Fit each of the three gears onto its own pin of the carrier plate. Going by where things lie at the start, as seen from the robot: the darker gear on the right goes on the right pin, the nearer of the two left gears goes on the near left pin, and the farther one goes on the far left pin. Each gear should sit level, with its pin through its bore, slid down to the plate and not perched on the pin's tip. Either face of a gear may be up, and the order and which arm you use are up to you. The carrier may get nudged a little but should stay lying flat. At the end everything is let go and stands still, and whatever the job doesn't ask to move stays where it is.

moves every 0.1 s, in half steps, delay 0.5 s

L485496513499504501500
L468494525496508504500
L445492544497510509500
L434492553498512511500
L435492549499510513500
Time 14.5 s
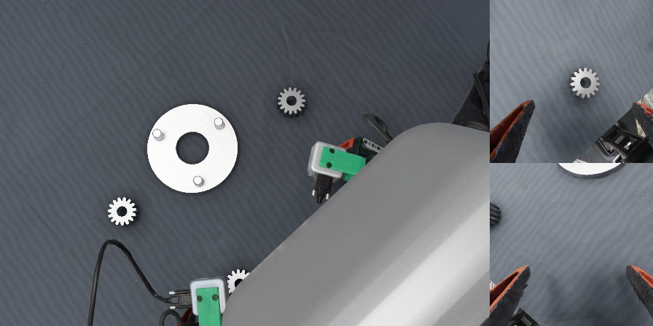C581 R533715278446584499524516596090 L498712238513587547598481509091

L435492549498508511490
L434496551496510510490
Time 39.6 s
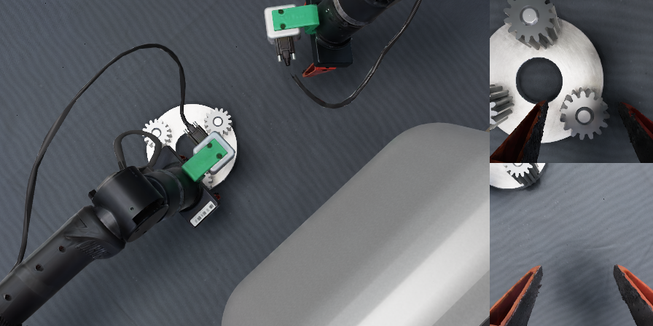C581 R525706328466594496489500599066 L487721282526594524568500426065

L486482495
L496496496
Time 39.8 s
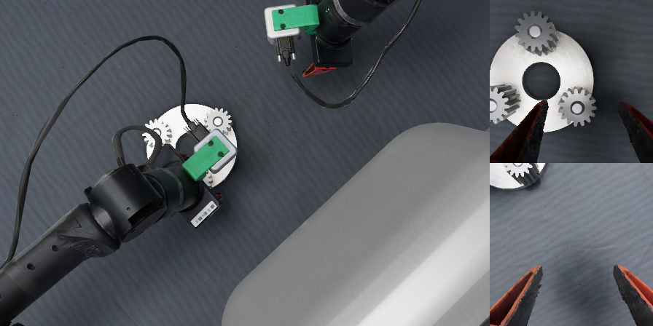C581 R525706328466594496489500599066 L487712281527593523567499426065

L501500496
L501500496
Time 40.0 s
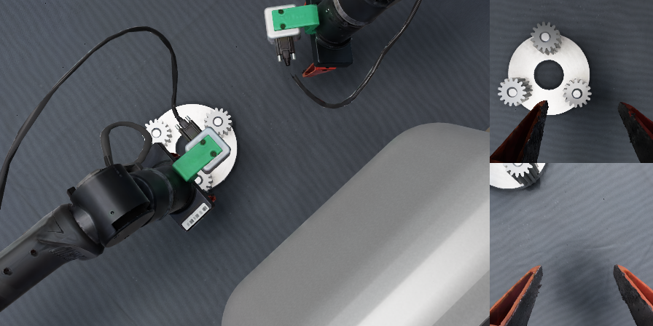C581 R525706328466594496489500599066 L485705280527593524567500426065

L501500496
hold
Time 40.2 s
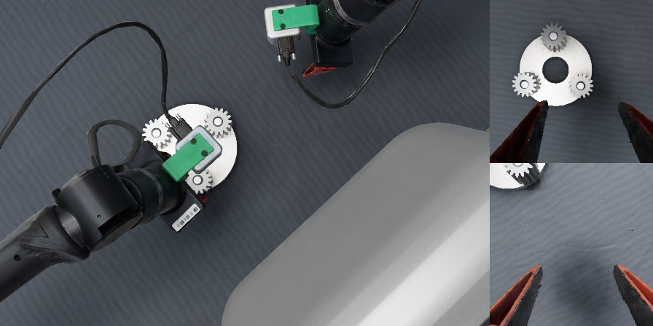C581 R525706328466594496489500599066 L482701280525594525567502426065

hold
hold
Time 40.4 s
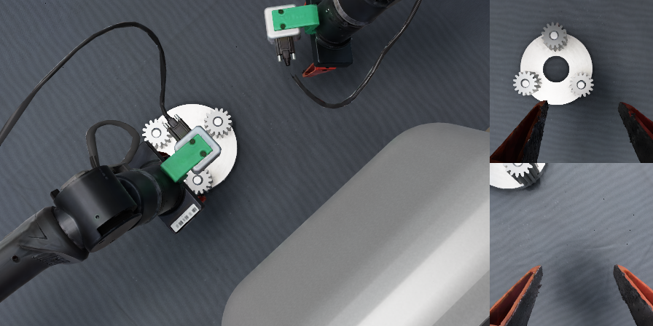C581 R525706328466594496489500599066 L482701280525594525567501426065

hold
hold
hold
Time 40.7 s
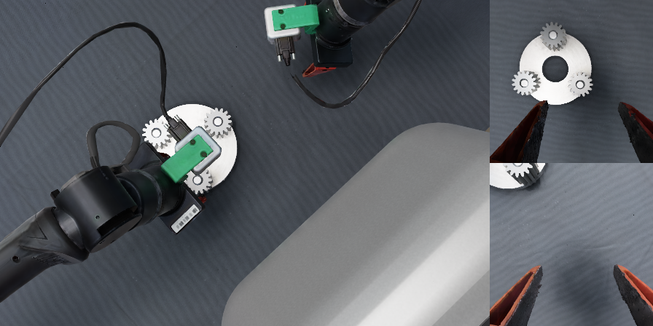C581 R525706328466594496489500599066 L482701279526594524567501426065

hold
hold
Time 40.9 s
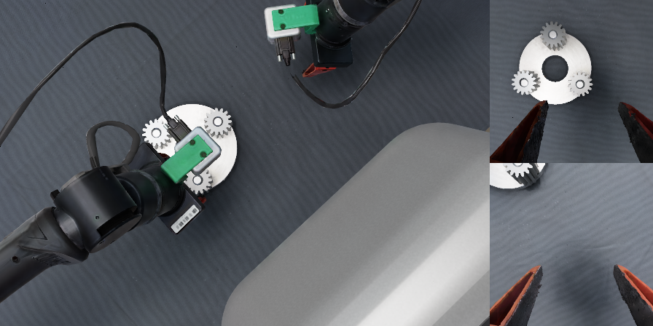C581 R525706328466594496489500599066 L482701279526594524567501426065

hold
hold
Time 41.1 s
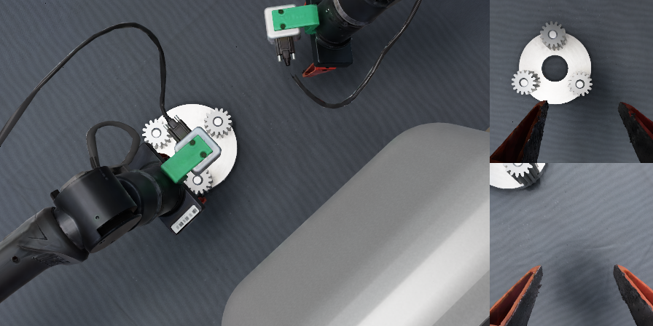C581 R525706328466594496489500599066 L482701279526594524567501426065

hold
hold
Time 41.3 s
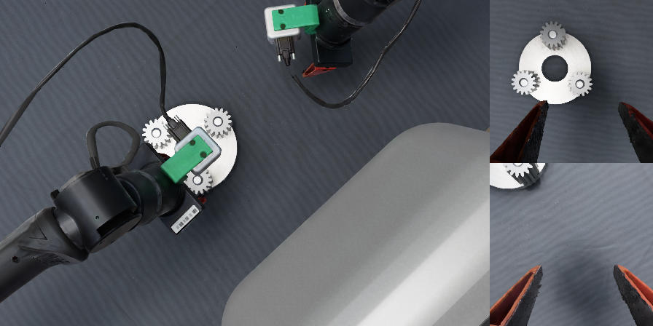C581 R525706328466594496489500599066 L482701279526594524567501426065

hold
hold
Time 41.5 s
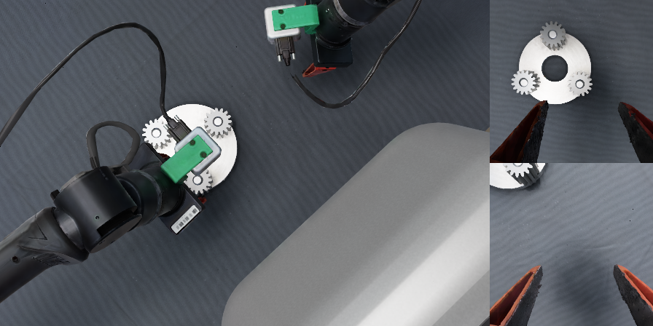C581 R525706328466594496489500599066 L482701279526594524567501426065

done
